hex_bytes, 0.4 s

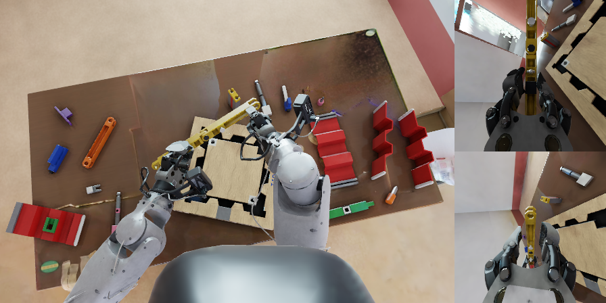R 65 783 325, -34 50 80, 41 84 -36, 37. L -107 833 251, 36 21 91, 41 84 -35, 24. Camera 1005, 0 96 28, 100 0 0

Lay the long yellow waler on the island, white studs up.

803807889800800800B288117EB80781180A801FFF
